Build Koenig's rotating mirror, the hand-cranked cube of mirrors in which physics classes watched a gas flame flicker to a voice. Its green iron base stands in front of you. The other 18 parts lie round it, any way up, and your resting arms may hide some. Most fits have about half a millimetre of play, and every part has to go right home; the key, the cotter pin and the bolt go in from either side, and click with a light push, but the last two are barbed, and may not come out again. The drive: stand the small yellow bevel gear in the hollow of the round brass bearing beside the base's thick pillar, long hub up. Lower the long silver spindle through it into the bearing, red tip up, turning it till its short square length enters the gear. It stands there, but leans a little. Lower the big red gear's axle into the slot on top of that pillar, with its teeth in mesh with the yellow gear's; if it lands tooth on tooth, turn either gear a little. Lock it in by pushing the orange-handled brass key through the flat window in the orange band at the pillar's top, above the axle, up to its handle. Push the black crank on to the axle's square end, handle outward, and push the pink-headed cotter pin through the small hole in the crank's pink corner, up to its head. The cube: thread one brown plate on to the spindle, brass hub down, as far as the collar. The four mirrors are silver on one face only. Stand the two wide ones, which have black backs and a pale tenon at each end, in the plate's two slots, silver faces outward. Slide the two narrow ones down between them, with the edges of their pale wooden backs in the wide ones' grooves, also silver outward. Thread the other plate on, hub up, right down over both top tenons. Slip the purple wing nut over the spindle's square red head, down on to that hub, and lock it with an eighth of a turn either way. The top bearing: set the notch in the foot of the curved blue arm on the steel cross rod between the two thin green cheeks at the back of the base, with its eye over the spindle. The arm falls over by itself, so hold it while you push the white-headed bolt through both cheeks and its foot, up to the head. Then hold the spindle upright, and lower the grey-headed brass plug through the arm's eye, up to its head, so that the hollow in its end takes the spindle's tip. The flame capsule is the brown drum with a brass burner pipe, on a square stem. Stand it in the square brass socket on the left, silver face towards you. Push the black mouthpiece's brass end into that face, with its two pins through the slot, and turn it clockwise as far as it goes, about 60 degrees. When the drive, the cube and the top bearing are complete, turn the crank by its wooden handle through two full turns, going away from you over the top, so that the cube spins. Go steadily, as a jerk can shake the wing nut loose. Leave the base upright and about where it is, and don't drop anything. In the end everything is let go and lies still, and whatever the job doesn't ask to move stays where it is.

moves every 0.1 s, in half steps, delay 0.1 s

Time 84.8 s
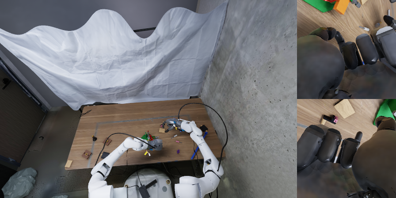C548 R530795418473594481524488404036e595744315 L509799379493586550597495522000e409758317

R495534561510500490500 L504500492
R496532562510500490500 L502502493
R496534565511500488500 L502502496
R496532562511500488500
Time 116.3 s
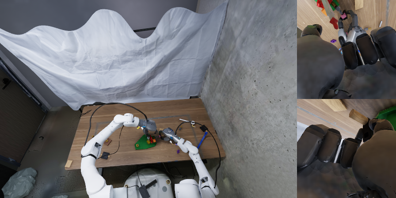C548 R519810408466591525527535410015e587763292 L499766393501600508591496541043e399723339

R490498498
R492498496
R492502496
R491500495
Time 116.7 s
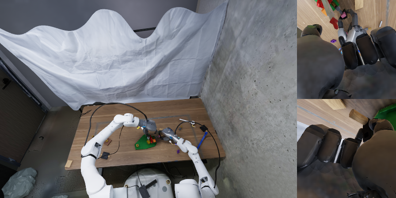C548 R518809408466591525527535411015e587763292 L499766393501600508591496541043e399723339

R487500493
R481500492
R500500500
R500500500500500500490
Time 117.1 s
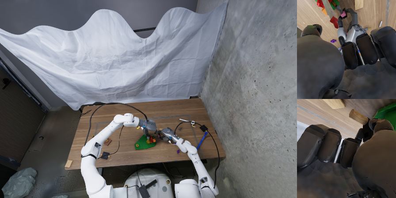C548 R517809408466591525527535411015e587763292 L499766393501600508591496541043e399723339

R507500505
hold
hold
hold
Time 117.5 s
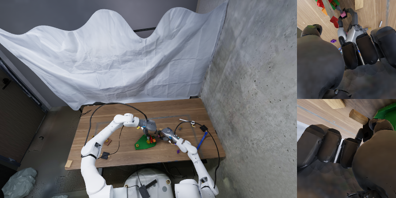C548 R517809408466591526527535410015e587763292 L499766393501600508591496541043e399723339

R498500501501498502490
R496502501503496503490
R494502502
R493504501
R490502498
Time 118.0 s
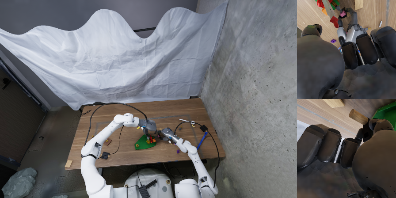C548 R516809408465590526528537411015e587763292 L499766393501600508591496541043e399723339

R492502496
R493500495
R495500494
R493500495
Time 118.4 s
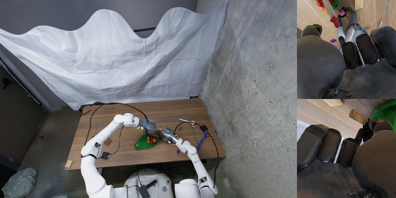C548 R515809408465590526528537411015e586763292 L499766393501600508591496541043e399723339

R492498499
R490500500
R488500502
R490502500
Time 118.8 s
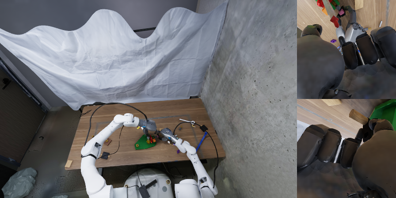C548 R514809408465590526528537411015e586764292 L499766393501600508591496541043e399723339

R489504499
R492502496
R495502494
R497500493
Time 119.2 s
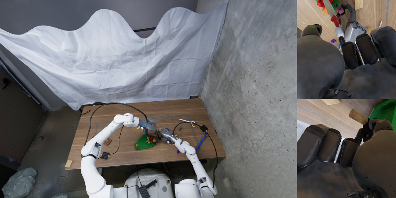C548 R513809408465590527528537411015e585764292 L499766393501600508591496541043e399723339

R498500494
R496502498
R494502499
R494502499
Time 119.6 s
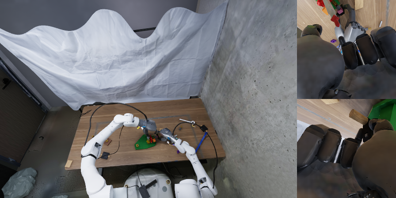C548 R512809407465590526528537411015e585764291 L499766393501600508591496541043e399723339

R492500496
R492500496
R492500496
R500500500
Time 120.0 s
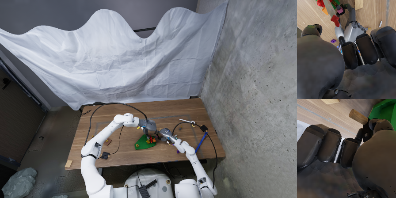C548 R512809407465590527527537411015e585764291 L499766393501600508591496541043e399723339

hold
hold
hold
hold
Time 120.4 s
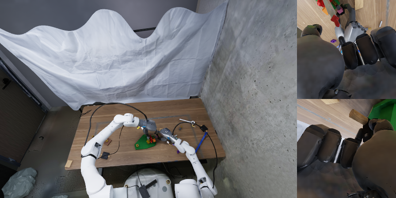C548 R512809407465590526528537411015e585764292 L499766393501600508591496541043e399723339

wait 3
R497500500
hold
R496500498
R495500497
R495500497
R495500497
R495500497
R495500497
R496500498
R496500498
R495500497
R495500497
R496500498
R496500498500500500514
R495500497500500500514
R495500497500500500511
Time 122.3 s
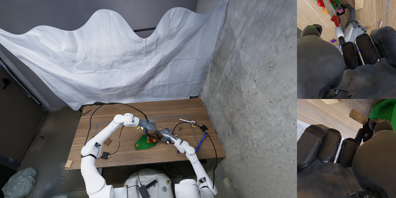C548 R512809407465590526528537411019e585764292 L499766393501600508591496541043e399723339

hold
hold
hold
hold
hold
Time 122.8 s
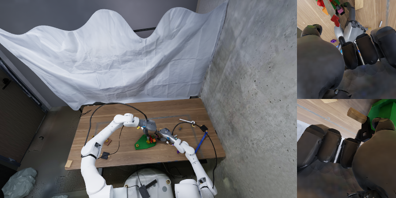C548 R511809407465590526528537411024e585764291 L499766393501600508591496541043e399723339

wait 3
R506496501
R508494501
R520482499
R532472498
R553470496497506500500
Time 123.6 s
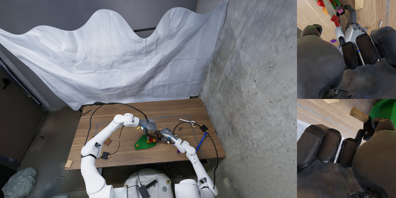C548 R514807407465590526528537411024e587763290 L499766393501600508591496541043e399723339

R566474493494510499500
R574490489492516499500
R575504488489520499500
R557510487489516499500
